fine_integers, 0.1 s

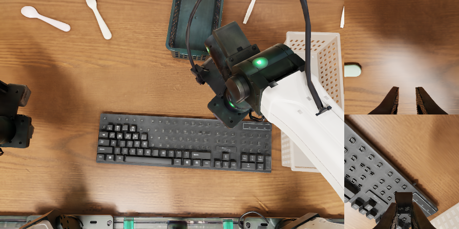R 277 -108 126, 5 1 -100, 70 -71 3, 14. L 226 353 91, 16 1 -99, -8 -100 -2, 18. Camera 133 3 719, 21 2 -98, 1 -100 -2
27690,-10835,12619,28989,11858,834,1366,22632,35265,9138,-31155,1233,-2507,1849

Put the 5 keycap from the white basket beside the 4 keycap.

27880,-3402,11086,27283,14783,1078,741,23022,35959,9230,-31299,-39,-2505,1724
